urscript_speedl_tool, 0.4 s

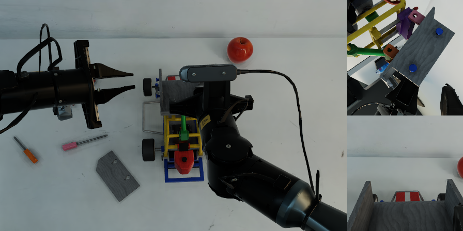R 62 438 345, -4 40 91, 100 -1 5, 5. L -87 402 325, 80 40 44, -13 -61 78, 15. Camera 684, 0 85 53, 100 0 0

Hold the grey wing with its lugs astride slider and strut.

speedl(in_tool([-0.012, -0.001, 0.003, 0.00, 0.00, 0.00]), a=5) # right
rq_move(255) # right
speedl(in_tool([0.000, 0.000, 0.000, 0.00, 0.00, 0.00]), a=5) # left
rq_move(218) # left
